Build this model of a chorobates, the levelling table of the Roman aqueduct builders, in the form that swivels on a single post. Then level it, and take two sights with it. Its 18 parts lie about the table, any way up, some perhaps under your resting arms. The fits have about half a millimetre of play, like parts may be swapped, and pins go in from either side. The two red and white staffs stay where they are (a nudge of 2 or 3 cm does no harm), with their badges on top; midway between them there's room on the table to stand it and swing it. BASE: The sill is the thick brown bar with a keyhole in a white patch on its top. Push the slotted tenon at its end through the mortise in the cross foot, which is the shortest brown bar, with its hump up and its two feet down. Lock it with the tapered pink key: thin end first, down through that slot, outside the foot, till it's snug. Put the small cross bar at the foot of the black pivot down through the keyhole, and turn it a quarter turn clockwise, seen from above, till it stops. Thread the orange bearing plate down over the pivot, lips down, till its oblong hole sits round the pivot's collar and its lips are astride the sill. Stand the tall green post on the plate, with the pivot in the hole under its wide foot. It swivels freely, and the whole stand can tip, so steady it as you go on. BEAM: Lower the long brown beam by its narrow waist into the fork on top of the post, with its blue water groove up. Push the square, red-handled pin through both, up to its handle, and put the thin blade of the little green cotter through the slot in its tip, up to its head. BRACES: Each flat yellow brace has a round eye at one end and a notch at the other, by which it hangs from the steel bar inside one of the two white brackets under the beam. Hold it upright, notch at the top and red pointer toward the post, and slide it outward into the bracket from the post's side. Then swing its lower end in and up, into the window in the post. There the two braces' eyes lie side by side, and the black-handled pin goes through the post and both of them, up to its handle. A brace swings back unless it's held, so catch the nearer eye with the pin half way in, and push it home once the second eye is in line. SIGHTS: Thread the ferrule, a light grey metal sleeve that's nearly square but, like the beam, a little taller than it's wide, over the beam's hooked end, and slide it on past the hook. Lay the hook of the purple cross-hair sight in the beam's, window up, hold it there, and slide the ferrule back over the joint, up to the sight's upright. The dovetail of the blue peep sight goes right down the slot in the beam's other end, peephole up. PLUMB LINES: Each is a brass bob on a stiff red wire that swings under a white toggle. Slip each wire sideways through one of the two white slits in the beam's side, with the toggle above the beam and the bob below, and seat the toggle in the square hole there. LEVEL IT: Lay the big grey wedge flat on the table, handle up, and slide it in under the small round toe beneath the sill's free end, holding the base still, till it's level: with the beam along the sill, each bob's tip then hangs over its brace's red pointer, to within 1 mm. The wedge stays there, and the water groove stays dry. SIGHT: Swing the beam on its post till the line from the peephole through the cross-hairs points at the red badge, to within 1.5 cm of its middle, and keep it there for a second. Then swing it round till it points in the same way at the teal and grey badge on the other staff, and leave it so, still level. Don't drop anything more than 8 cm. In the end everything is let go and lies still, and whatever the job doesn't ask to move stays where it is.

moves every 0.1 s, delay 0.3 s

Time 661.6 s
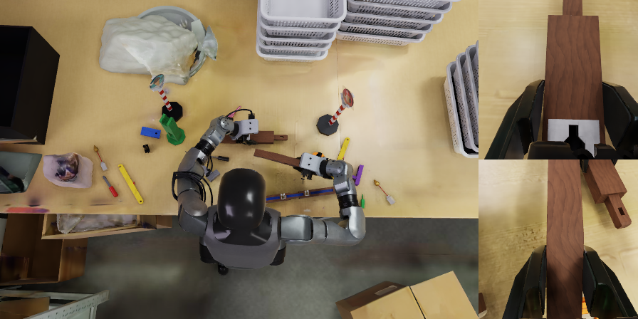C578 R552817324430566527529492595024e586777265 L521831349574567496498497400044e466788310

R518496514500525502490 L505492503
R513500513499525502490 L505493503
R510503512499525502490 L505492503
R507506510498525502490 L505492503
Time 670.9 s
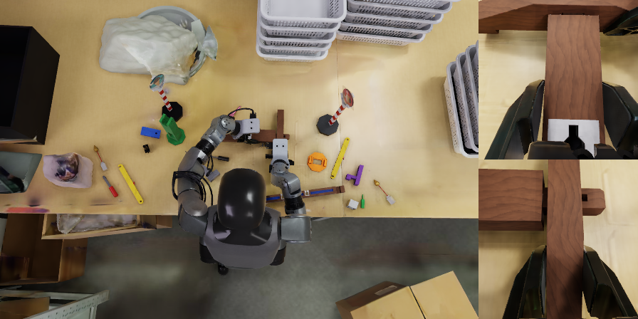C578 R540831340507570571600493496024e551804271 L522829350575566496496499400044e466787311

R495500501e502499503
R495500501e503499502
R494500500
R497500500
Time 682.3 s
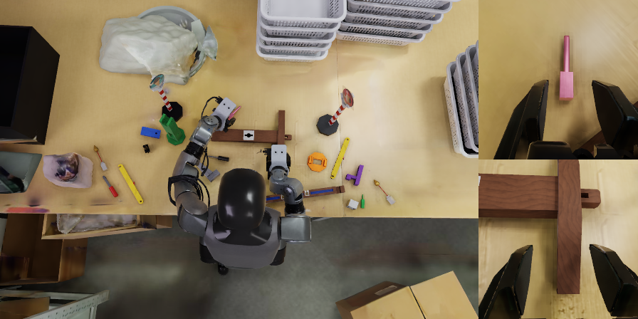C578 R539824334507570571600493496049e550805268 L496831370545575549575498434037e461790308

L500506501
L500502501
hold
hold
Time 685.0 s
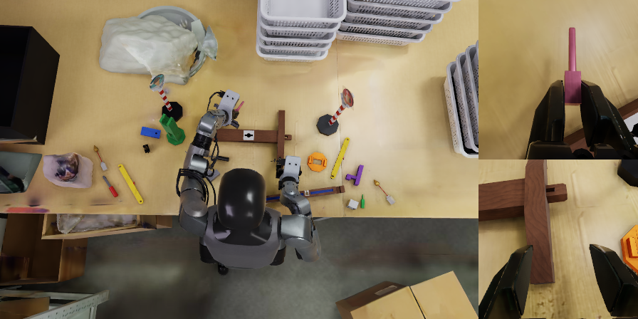C578 R547824329506558581599506488049e560800251 L501824371540581543587481455013e470784313

L523493487477478490490
L527492486477478489490
L530490487477477489490
L531491486477476488490
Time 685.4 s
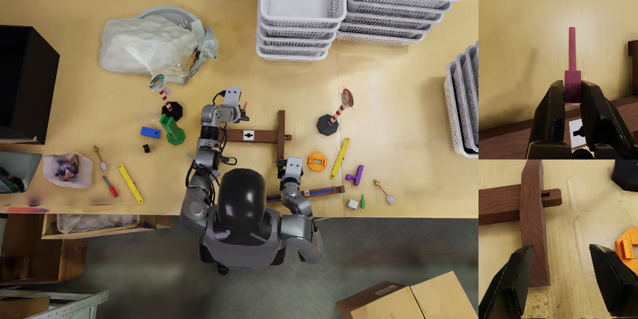C578 R549823329507556583599507488049e562799250 L507820368537587533593465487013e479777316

L532490486477476488490
L532488487477476488490
L529486490478475489490
L530486489478475489490
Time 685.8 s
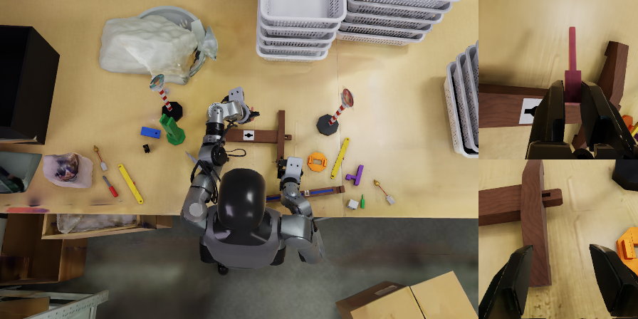C578 R548823329506556583599507487049e562799250 L517818364540590519587456524013e484773317

L530487488478475490490
Re506498502 L526485490479475490490
Re506497502 L527486489479476490490
L525486490479475490490
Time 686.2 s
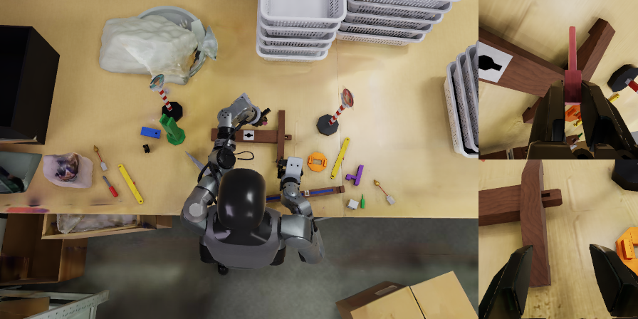C578 R549823329507556583599507487049e562799250 L528816358548588507568458560013e491774314

R497501500 L524485490479475491490
R498501500 L524485489479476491490
L522486490480478492490
L518487492482479492490
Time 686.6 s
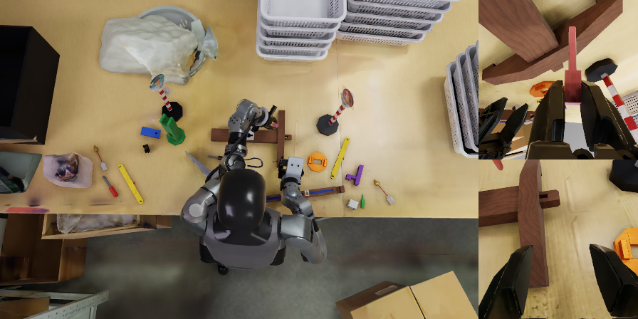C578 R549823329507556583599507487049e564798250 L537812354557582500541472587013e499773310

L515488494486484494490
L512489495489487495490
L508495497493493497490
L506501498497496498490
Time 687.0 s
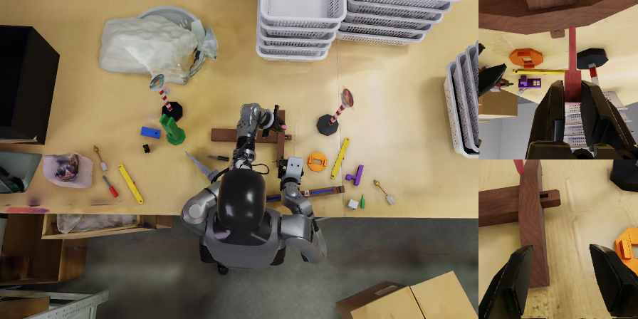C578 R549823329507556583599507487049e564798250 L544808351565576498513492599013e504771306

Re506498502 L505505499
Re506497502 L504507500
L504505499
L504503499502503500490
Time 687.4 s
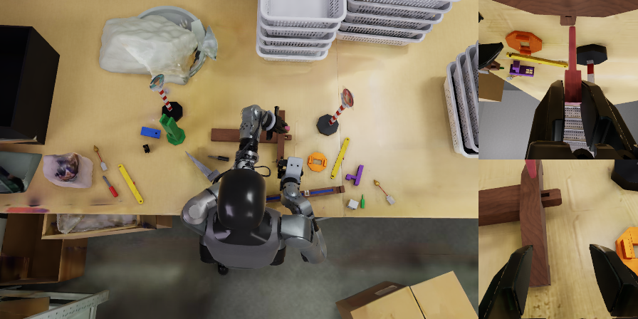C578 R549823329507556583599507487049e564798250 L545808349569573497502502600013e505771305

L504500499502502500490
L505498499502503500490e502495500
L504497499503502501490e502494500
L504497499503503502490
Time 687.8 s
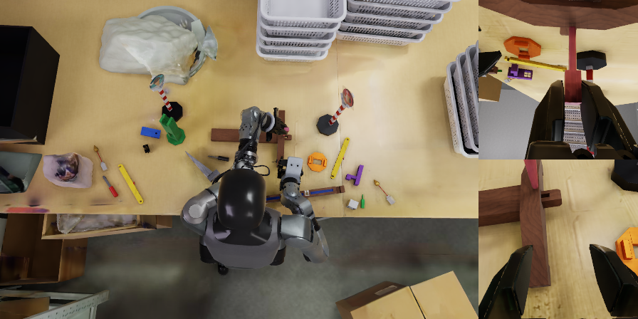C578 R549823329507556583599507487049e565798251 L545811349569573498501502600013e505772305

L502498500503502501490
L502496501503502501490
L502496501503503501490
L503496500503503501490
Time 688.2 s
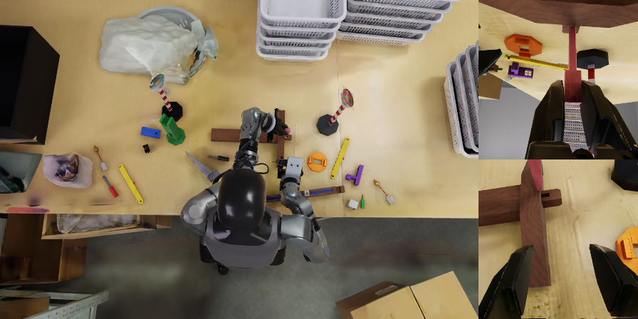C578 R549823329507556583599507487049e565798251 L546812349570572497501503600013e505771305

L503496500503503501490
L503496500503503501490
L504496499502503501490
L503496499502503501490
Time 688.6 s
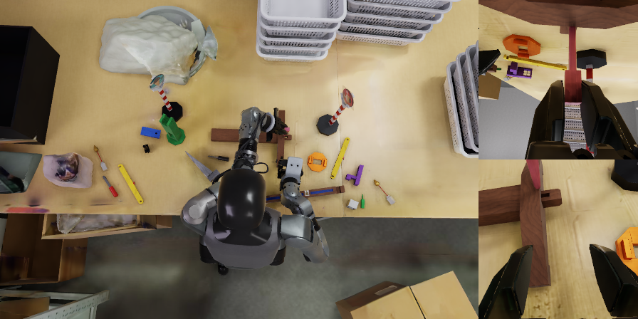C578 R549823329507556583599507487049e565798251 L546811349570571498500503600013e505771305

L503496500503502501490
L502496501503502501490
L503496501503502501490
L502496501503502501490
L502496501503502501490
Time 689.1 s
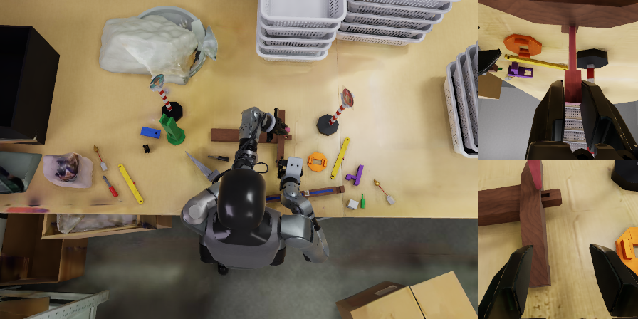C578 R549823329507556583599507487049e565798251 L546812349570571497501503600013e505771305

L503496500503503501490
L503496500503503501490
L503496500503503501490
L503496500503502501490
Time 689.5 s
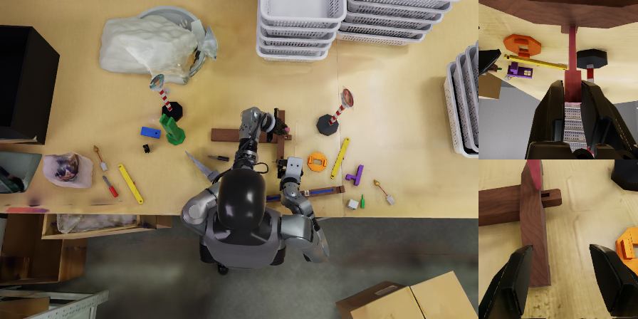C578 R549823329507556583599507487049e565798251 L546811349570571498501503600013e505771305

L503496500503502501490
L503496500503502501490
L502496501503503501490
L503496500503503501490
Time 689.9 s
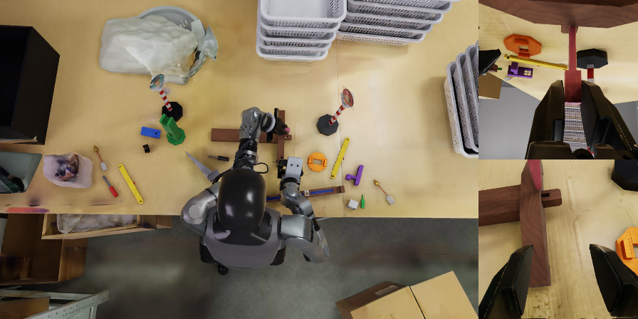C578 R549823329507556583599507487049e565798251 L546811349570571498501503600013e505771305

L503496500503503501490
L503496500503503502490
L504496499502503501490
L503496500502503501490
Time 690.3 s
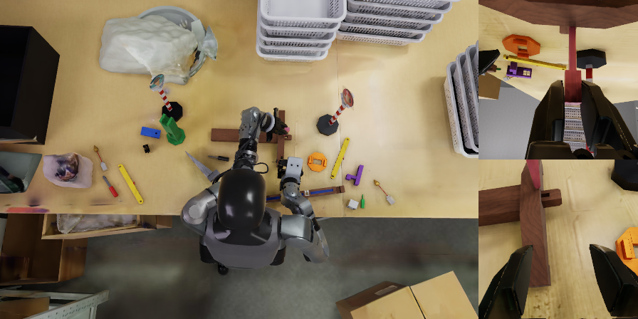C578 R549823329507556583599507487049e565798251 L546811350570571498500502600013e505771305

L502496501503502501490
L502496501503502501490
L503496500503502501490
L503496500503502501490
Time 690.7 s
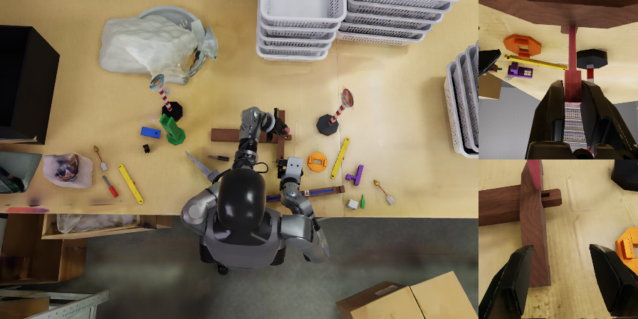C578 R549823329507556583599507487049e565798251 L546811349570571497501503600013e505771305

L503496500503502501490
L503496500503503501490
L503496500503503501490
L503496500503503501490
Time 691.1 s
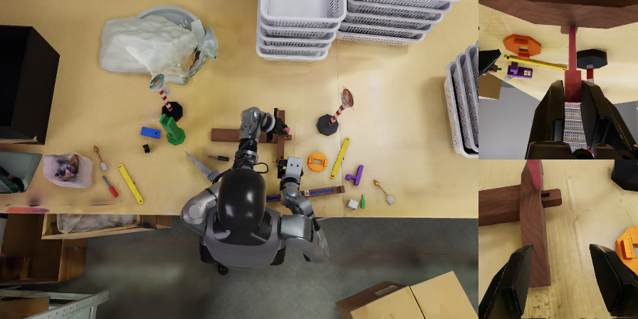C578 R549823329507556583599507487049e565798251 L546812349570571498501503600013e505771305

L502496501503502501490
L503496500503503501490
L505498499503504501490
L508499498504505500490
L507499498504504500490
L506501498504504500490
L505503499503504501490
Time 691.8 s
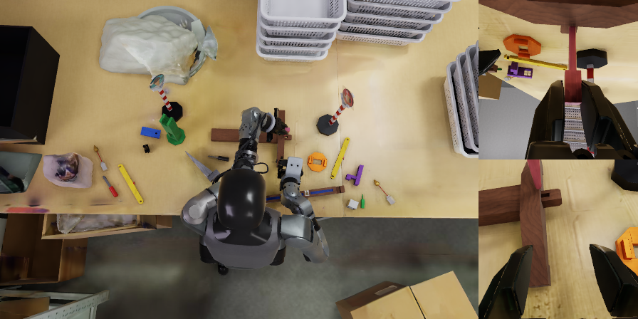C578 R549823329507556583599507487049e565798251 L546812349570571497501502600013e505771305

L504502499503503501490
L503499499503503501490
L503498499503502501490
L502497500503502501490
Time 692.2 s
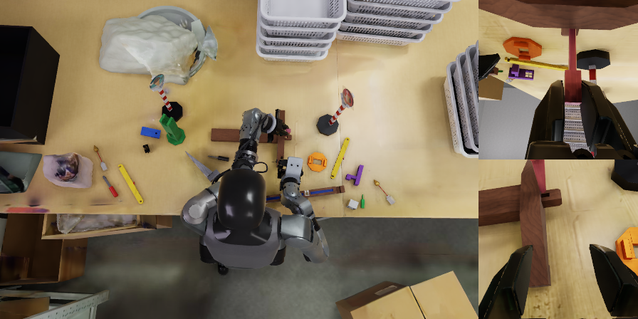C578 R549823329507556583599507487049e565798251 L547813349570571497503501600013e505772305

L503497500502502501490
L503497500502503501490
L503498499502503501490
L503497499503503501490
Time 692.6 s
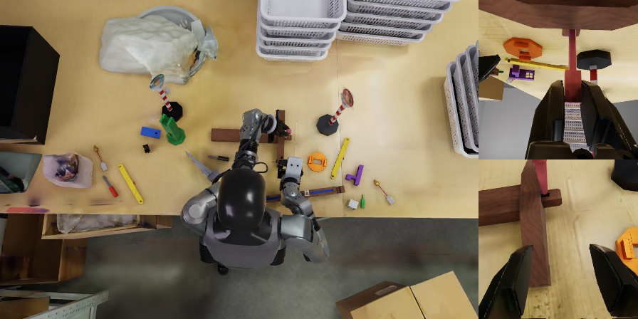C578 R549823329507556583599507487049e565798251 L548813349571571497503501600013e505772305

L503497500503502501490
L503497499503502501490
L502497500502502501490
L502497500502502501490
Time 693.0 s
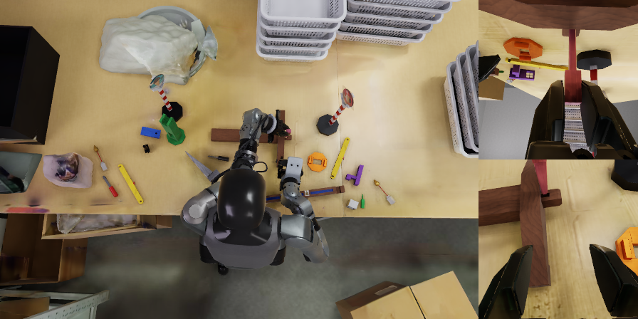C578 R549823329507556583599507487049e565798251 L548813349571571497504501600013e505772306

L502497500502503501490
L503498499502503501490
L503498499502503501490
L503497499503502501490
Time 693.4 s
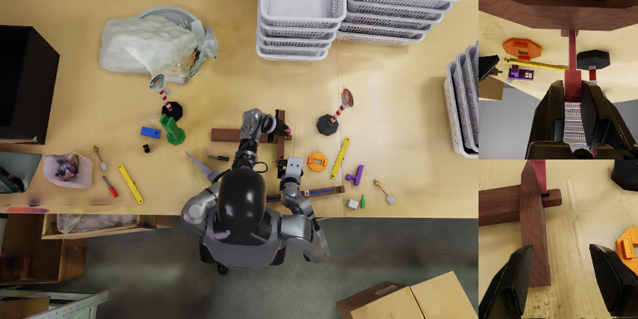C578 R549823329507556583599507487049e565798251 L547813349570571498503501600013e505772305

L503498499503503502490
L502498500503503502490
L503497499503503501490
L503497499503503501490
